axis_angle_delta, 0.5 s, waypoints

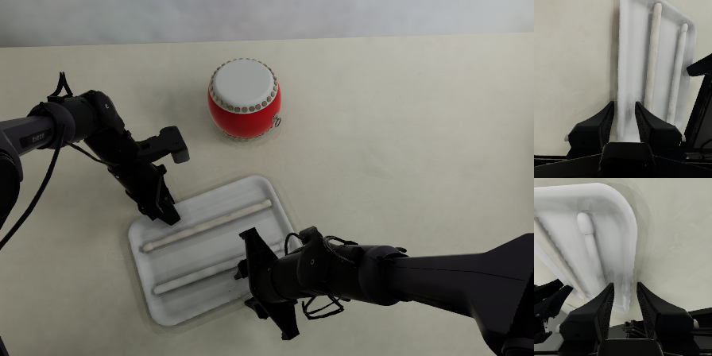R 179 39 31, 11 46 -88, -85 -41 -32, 36. L 313 183 25, -26 -40 -88, -82 -39 42, 35. Camera 17 6 706, 47 1 -88, 2 -100 0

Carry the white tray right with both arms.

right position: 0.2 -0.3 -0.8; rotation: -0.73 0.40 -0.55 0.7; gripper: 3.6
left position: 0.5 0.0 -0.4; rotation: 0.08 -0.98 -0.18 1.6; gripper: 3.6
